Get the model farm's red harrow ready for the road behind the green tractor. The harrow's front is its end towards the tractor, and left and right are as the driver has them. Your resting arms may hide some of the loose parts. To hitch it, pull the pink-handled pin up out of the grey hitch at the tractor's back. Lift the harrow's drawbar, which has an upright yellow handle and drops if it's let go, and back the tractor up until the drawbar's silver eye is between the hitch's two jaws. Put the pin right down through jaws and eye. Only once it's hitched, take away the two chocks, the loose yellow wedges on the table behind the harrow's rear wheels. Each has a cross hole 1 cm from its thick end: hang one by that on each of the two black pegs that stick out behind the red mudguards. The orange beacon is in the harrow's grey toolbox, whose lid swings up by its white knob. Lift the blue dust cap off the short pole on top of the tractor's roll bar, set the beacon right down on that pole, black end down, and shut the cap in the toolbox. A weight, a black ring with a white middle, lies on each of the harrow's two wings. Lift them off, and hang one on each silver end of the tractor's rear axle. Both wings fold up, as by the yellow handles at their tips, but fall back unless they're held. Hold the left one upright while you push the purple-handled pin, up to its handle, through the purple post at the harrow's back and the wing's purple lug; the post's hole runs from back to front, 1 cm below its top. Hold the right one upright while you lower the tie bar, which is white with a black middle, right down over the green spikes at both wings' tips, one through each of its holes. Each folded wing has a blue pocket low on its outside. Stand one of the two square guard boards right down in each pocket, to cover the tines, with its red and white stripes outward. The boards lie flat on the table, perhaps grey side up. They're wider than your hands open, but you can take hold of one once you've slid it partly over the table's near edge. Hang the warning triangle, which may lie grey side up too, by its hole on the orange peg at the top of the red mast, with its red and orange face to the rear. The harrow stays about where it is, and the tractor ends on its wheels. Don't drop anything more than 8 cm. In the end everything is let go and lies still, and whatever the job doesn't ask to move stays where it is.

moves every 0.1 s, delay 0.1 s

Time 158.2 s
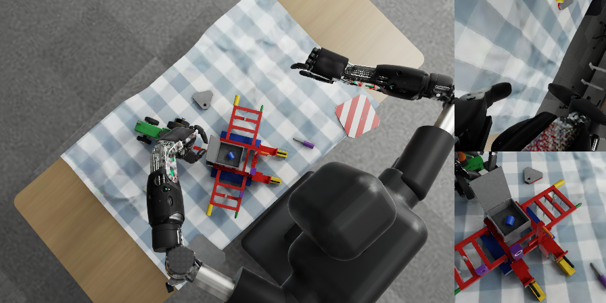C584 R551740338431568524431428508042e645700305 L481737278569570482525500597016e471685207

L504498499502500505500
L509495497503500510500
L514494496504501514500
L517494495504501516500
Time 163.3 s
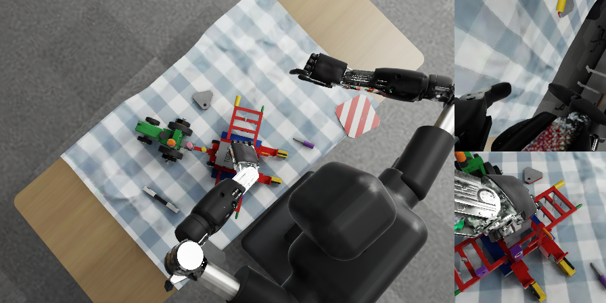C584 R550741334430568525431428502042e645700305 L508748271494600502525500597025e475673212

R496502486503497499500 L500493500
R497502487503496500500 L498493498501499500500
R497502486503496500500 L495493497
R496502485503497500500 L493492496502499500500
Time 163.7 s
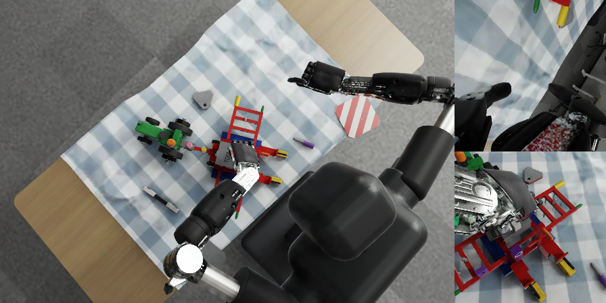C584 R548742328430567524430429496042e645700305 L507745271494600502525500597025e474672211

R496502485503497500500 L494492496503499500500
R496501485503496500500 L494493496503499501500
R497501485503496500500 L494493497
R497502485503496500500 L493493497502499500500
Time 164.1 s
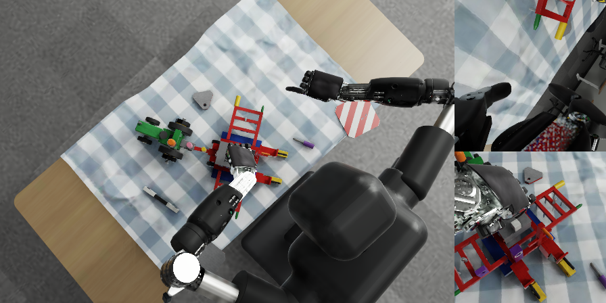C584 R547743321429566524430429488042e645700305 L505742269493600505523496597025e473670206

R497502487503497500500 L494494497
R497501488503497500500 L492496495503498500507
R497501487503497499500 L489497493504498501507
R497502487503497499500 L487499491504497501505
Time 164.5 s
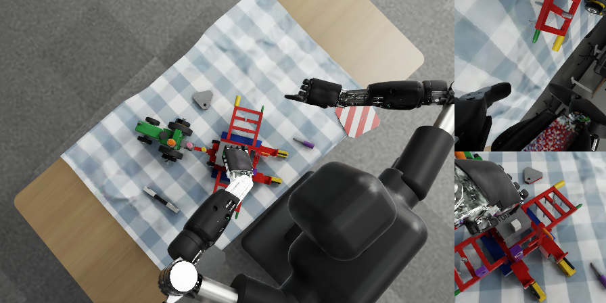C584 R546743317428566524430431482042e645701305 L502740267493599509522493597028e472669203

R497501487503496500500 L487500491504497500500
R497501487503496500500 L487501491504498500500
R497501487503497500500 L486501491504498500500
R497502487503497500500 L487500491504498500500
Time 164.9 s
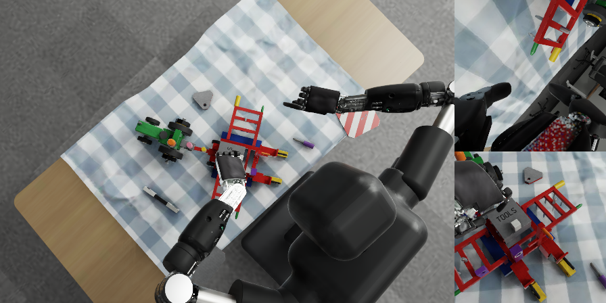C584 R545744312428565524431432475042e644702305 L497740264492599515519487597029e470670196

R497502487503496500500 L487500491504497500500
R498501487503496500500 L487501491503497500506
R498501488503497500500 L487501491503498500506
R498501488503497500500 L487500491504498500500
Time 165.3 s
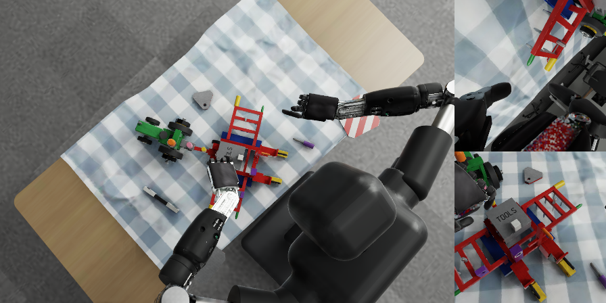C584 R544745307427564523432434469042e644703305 L492740261492598520516481597031e469670190

R498501488503497500500 L487501490504497500500e497506480
R498501488503496500500 L487501490504497500500e498506481
R498501488503496500500 L487501490503498500500
R498501488503497500500 L487500491503498500500
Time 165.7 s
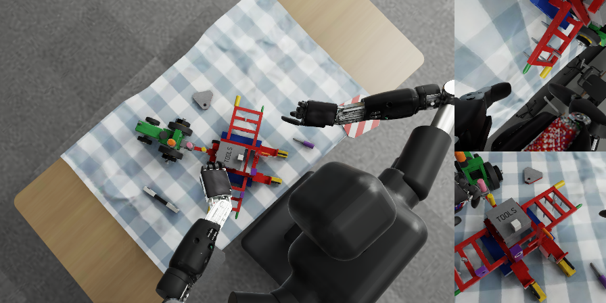C584 R544745302426564523433436462042e643704306 L487740257491596526513475596032e468672183

R498501488503497500500 L487501491504497500500
R499501489503496500500 L487501491504498500505
R499500490503497500500 L487501491503498500505
R499500490503497500500 L487500491504497501505
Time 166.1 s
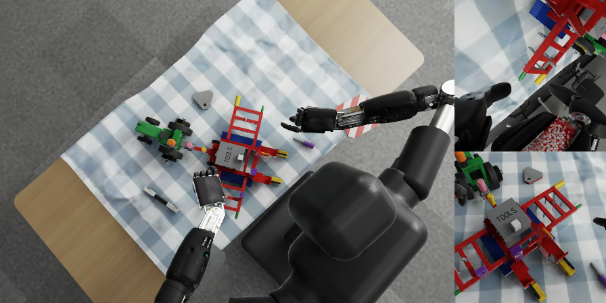C584 R543746298426563522435438456042e643705306 L482740254490594531511470595033e469672177

R499501489503496500500 L487501491504497501500
R499501489504496500500 L487501490503498500500
R499501489504497500500 L487501490503498500500
R499501490503497500500 L486501491504497500500
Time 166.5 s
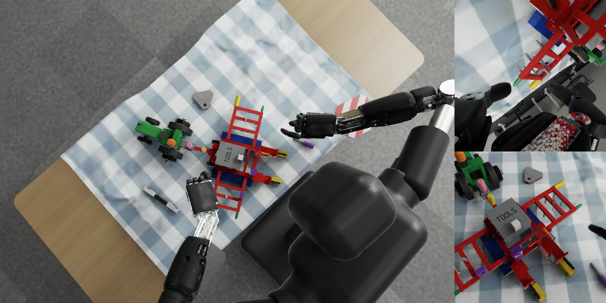C584 R543747294425562522437441450042e642706306 L477740251488592536509464593034e469672172

R499501490503497500500 L487501491504497500500
R500500490503496499500 L487501491504497500505
R500500491503496500500 L487500491503498500505
R501500492503497500500 L486501490503498500505e503504486
